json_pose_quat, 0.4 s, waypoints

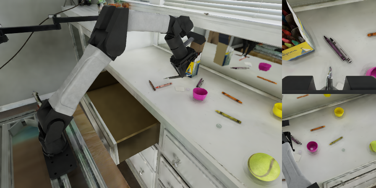R 565 28 56, 54 -16 -83, -27 -96 1, 12. Camera 30 -409 400, 48 68 -56, 82 -58 0
{"arm": {"position": [0.565, 0.028, 0.056], "rotation": [0.047, 0.947, -0.127, 0.291], "gripper": 0.012}}

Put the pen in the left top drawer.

{"arm": {"position": [0.571, 0.028, 0.066], "rotation": [0.046, 0.942, -0.128, 0.306], "gripper": 0.000}}
